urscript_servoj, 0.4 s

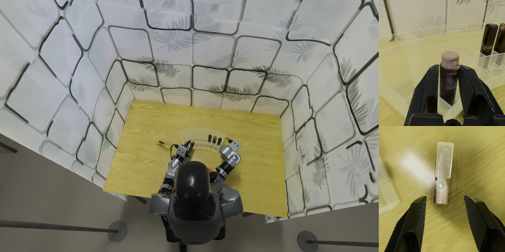R joints -62 16 -61 -3 53 89 -92, 291 -184 49, 19 -21 -96, -74 -67 0, 40. L joints -28 6 -9 33 -6 -19 -21, 371 21 58, 83 -56 -4, -56 -83 0, 19. Camera -109 9 1177, 47 2 -88, 1 -100 -2
servoj([-1.0753, 0.2808, -1.0719, -0.0573, 0.9299, 1.5569, -1.5979]) # right
rq_move(129) # right
servoj([-0.4939, 0.1060, -0.1641, 0.5685, -0.1089, -0.3327, -0.3737]) # left
rq_move(196) # left

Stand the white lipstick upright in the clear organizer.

servoj([-1.0106, 0.2512, -0.8578, 0.1985, 0.7020, 1.1982, -1.4367]) # right
rq_move(147) # right
servoj([-0.4973, 0.1056, -0.1594, 0.5806, -0.1085, -0.3411, -0.3780]) # left
rq_move(149) # left
